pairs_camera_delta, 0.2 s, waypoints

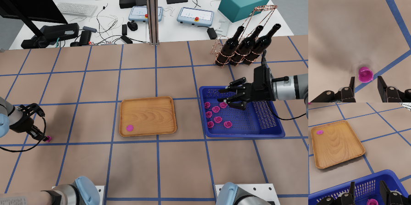R 291 -30 560, -67 8 74, 32 -87 38, 43. L -574 178 665, 5 64 76, 81 42 -41, 39. Camera 697, -5 -41 -91

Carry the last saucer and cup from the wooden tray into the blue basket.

R: position x=-6 y=-3 z=-9 rotation rx=+0.1 ry=+0.1 rz=-0.1 grip=+1 | L: position x=-4 y=-2 z=-2 rotation rx=+3.4 ry=+3.9 rz=-7.3 grip=+1
